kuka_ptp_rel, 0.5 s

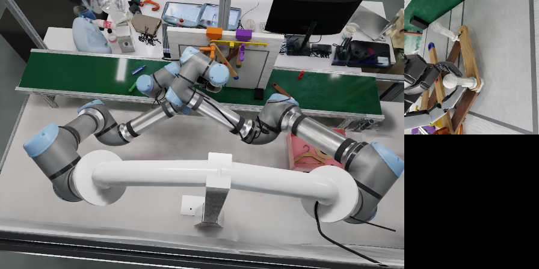R joints 43 9 58 77 -94 41, 653 100 467, 81 57 -11, 12 -36 -93, 14, tips -36 113 197, -34 144 198, -24 122 123, -46 121 109, -64 115 91. L joints -53 -145 -96 94 121 -70, 646 192 303, 96 -16 -23, -25 -13 -96, 34, tips 40 105 197, 36 154 199, 26 121 119, 47 120 105, 66 113 87. Camera -203 24 1623, 40 3 -92, 8 -100 0

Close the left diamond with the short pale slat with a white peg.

R: PTP_REL {A1 -0.64, A2 3.32, A3 -5.74, A4 -1.41, A5 2.79, A6 -3.03}
R: GRIP(0.0)
L: GRIP(37.4)
